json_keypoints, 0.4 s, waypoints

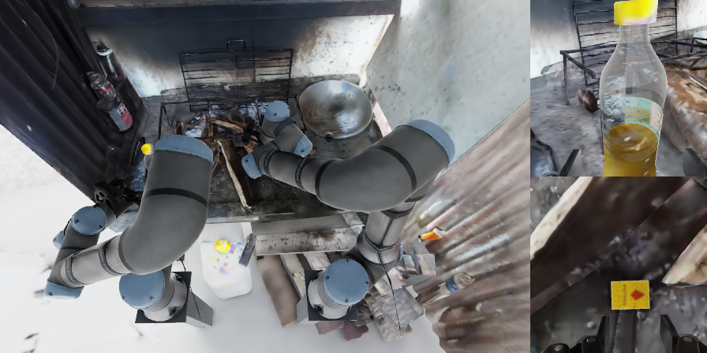R 495 -52 84, 5 16 -99, 96 -30 0, 48. L 366 374 157, 86 -40 -31, -43 -90 -6, 87. Camera -157 -43 1016, 53 -2 -85, -1 -100 1
{"right": {"points": [489.4, -71.3, 202.0, 462.9, -42.2, 83.7, 527.6, -62.2, 83.6]}, "left": {"points": [262.0, 421.8, 194.7, 342.4, 326.1, 154.3, 388.8, 422.4, 160.3]}}

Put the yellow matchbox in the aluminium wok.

{"right": {"points": [491.7, -57.5, 130.6, 458.9, -26.5, 12.2, 536.6, -49.7, 12.4]}, "left": {"points": [261.9, 421.9, 194.9, 342.3, 326.2, 154.2, 388.7, 422.6, 160.4]}}
